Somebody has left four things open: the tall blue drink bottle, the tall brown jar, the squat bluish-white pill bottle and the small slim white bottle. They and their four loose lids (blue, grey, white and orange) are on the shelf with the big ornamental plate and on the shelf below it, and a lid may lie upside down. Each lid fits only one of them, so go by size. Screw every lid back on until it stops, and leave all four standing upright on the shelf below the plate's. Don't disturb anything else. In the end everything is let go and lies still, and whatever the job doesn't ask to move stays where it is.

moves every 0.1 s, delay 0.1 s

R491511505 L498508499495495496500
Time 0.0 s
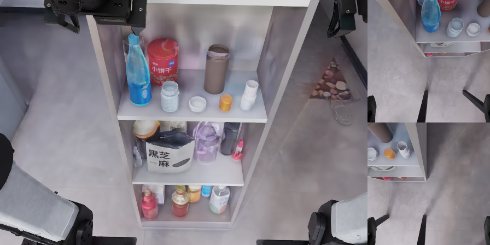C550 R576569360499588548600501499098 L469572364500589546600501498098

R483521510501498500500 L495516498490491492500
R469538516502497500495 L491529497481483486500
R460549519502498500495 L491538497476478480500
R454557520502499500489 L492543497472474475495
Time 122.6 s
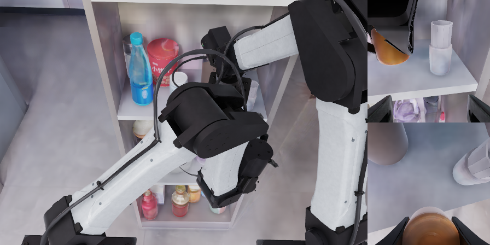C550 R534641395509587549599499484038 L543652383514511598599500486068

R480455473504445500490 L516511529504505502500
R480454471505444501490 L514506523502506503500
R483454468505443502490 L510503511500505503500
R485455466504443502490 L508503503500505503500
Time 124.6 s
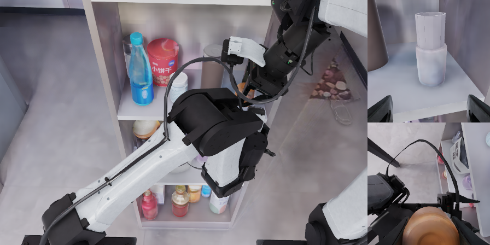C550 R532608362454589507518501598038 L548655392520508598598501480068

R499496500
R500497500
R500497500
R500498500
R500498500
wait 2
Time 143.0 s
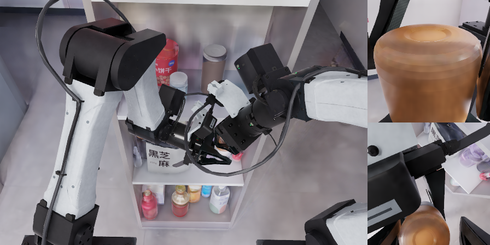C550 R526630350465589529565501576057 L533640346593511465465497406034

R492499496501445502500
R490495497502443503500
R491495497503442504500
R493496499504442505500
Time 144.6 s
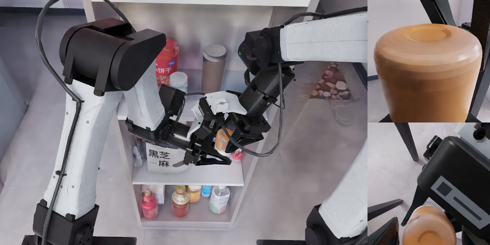C550 R523629349455588484469502595058 L533640346593511464464498407034

hold
R501500500499500500500
R500499499498499500500
R500499500498499501464
R500500500499499501464
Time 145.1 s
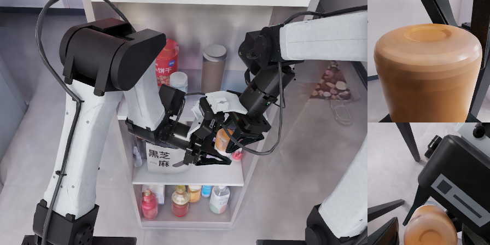C550 R524629348455587482469504595039 L533640346593511464464498407034

R500500500500499501484
R500500500501499500485
R500500500500500500485
R500500500500500500485
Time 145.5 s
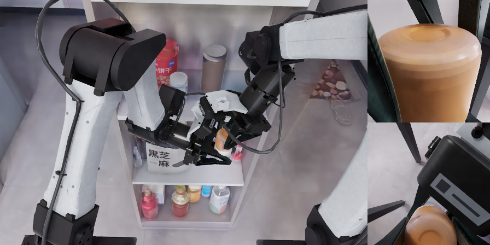C550 R524629348454587481468504595038 L533640346593511465465498407034

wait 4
R500506500
R500511500
R500511498499507499490
R500511498499513499490
R501509495497525499490 L501498498
R501508494496533498490 L501496495499502498490
R501507494494539498490 L501496495498503498490
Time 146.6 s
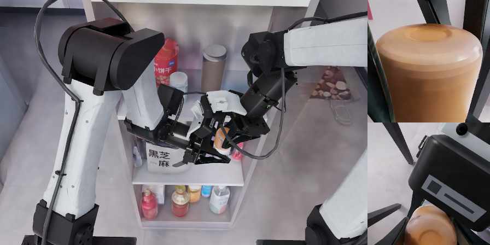C550 R524630350451587494485499599038 L533641348594513468468500405034

R502508494493542498490 L500496494496503498490
R503509494492544497490 L500497493496503498490
R503509495493545497490 L500497494497503498490
R503511494492546497490 L499499493496502500490
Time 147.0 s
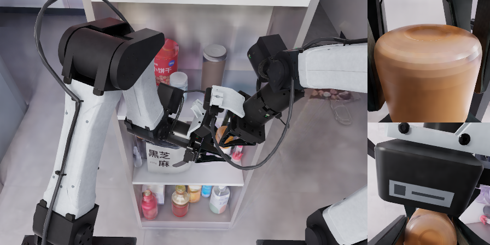C550 R524629351451586513524499597038 L533640349594512467467501406034

R504512494492547498490 L499500494497502500490
R505513495492547498490 L500501495
R500500500500500500490 L501503498
R500500500500500500490 L501504500499499503490
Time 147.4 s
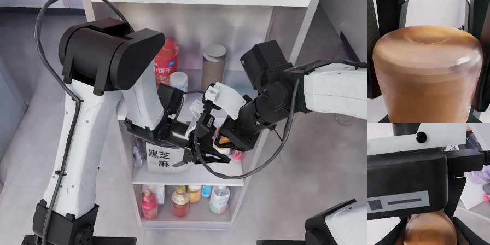C550 R523628350457587526551500586038 L532639347593509464464499407034

R498500500501497500490 L501504501499498503490
L501503502
L501504502501498502490
R502501499501495497490 L500505501
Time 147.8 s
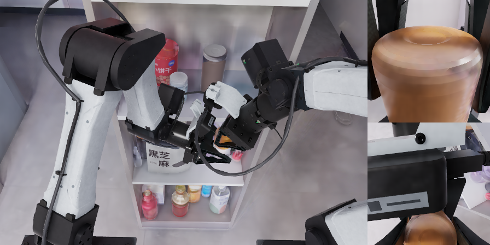C550 R523628350456587524549501587038 L533639347593509464464498407034

R505501499500490496490 L500505501
R504496499501487496490 L500504501
R502492500502485497490 L499504503501498502490
R501489500503488497490 L499504503501497502490
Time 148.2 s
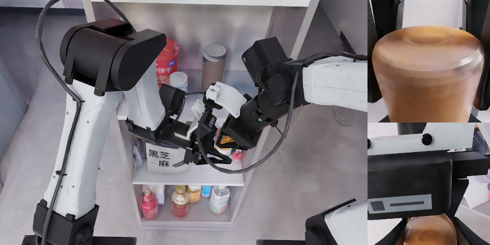C550 R524628349456588518542503591038 L533638345592508462462497408034

R501487503504491498490 L499505506502496502490
R501489504505495499490 L499507506501496503490
R501491504504497500490 L498509505500496504490
R501492504503498500490 L498509505500496504490
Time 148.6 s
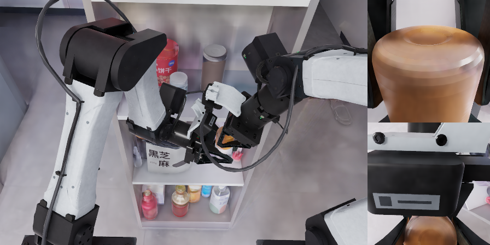C550 R524627349456588516537501593038 L533637345592507461461499408034

R501492503503499500490 L499508504501497503490
R501492504503499500490 L499508504501497503490
R501492504503499500490 L499508505501497502490
R501492504503499500490 L499508505501497502490
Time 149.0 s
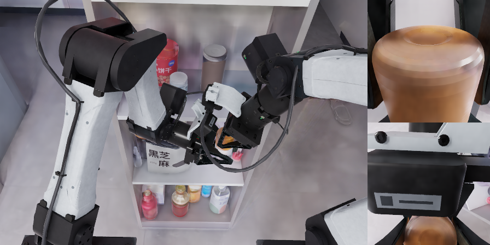C550 R524627349456589515536502593038 L533637345592507461461498408034

R501492505503500500490 L499508505501496503490
R501493505503501500490 L499509505500496503490
R500494504 L498510505500496504490
R500495504 L498511504499496504490
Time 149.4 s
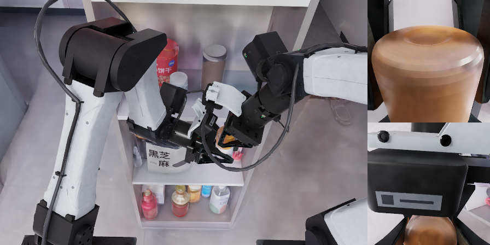C550 R524626349456589515534501594038 L534637345592507461461500408034

R500505504502508500490 L498511504500496503490
R501516504502514500490 L498511504500496504490
R501517502501520501490 L497513502498497504490
R502515498498523500490 L498511500499498503490
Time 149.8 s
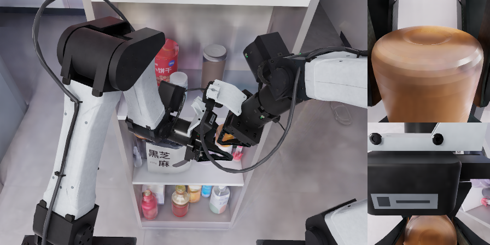C550 R524627351456587522542498591038 L533638347593510465464501407034

R503512498497525499490 L498508498
R503512498497527499490 L498508498497499502490
R503512498497521499490 L498507498497499502490
R504512499496518500490 L499507499497499503490
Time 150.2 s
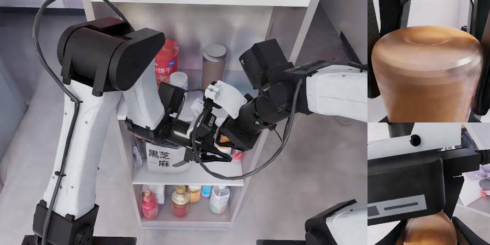C550 R523627350460587529555497584038 L533638346593508463463502407034

R504511500497514500490 L500506501497498503490
R504511500497512500490 L500505503499498502490
R504510500498510500490 L500505503499498502490
R504510500498510500490 L500505502499498503490
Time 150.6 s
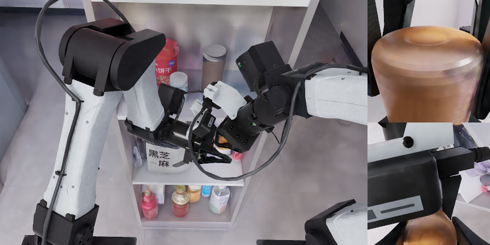C550 R523628350461587530558498581038 L533638346593508463463500407034

R504509500498509500490 L500503502
R504507500498508499490 L501501503
R504505500498507499490 L501499503
R503504500498505499490 L500498502
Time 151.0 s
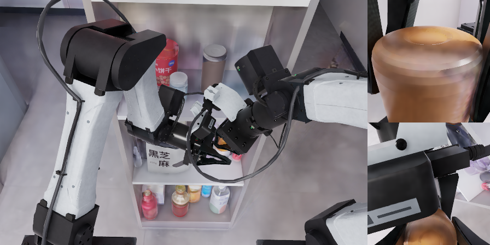C550 R523629350463587532563498578038 L533640346593510464464500407034

R503504499498503499490 L500498501
R502503499 L501497501
R502503499 L501497501
R502503499 L501497501
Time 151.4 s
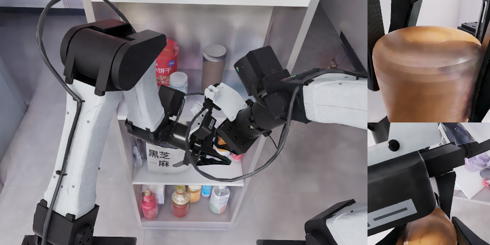C550 R524629350463587532565500576038 L533640346593510464464499407034

R502503499 L500497501
R502503499 L500497501
R501502499 L501497501
R501502499 L501497500
